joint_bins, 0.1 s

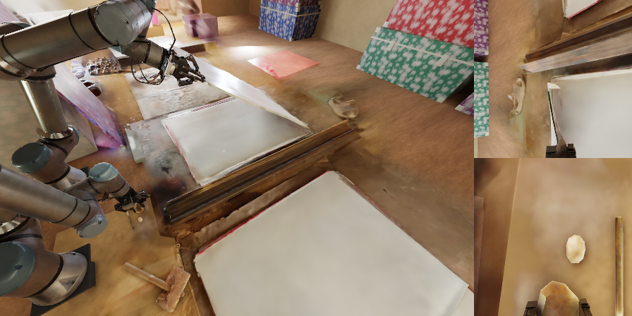R joints 105 -71 153 -172 -90 -83, 248 -18 24, 0 0 -100, -99 -14 0, 37. L joints 65 -65 53 50 73 78, 727 121 515, 81 -5 -58, -58 3 -82, 10. Camera 492 -586 845, 33 56 -76, 87 -50 1

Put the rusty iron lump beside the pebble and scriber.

128 128 127 129 128 128 146 128 128 128 128 128 128 0
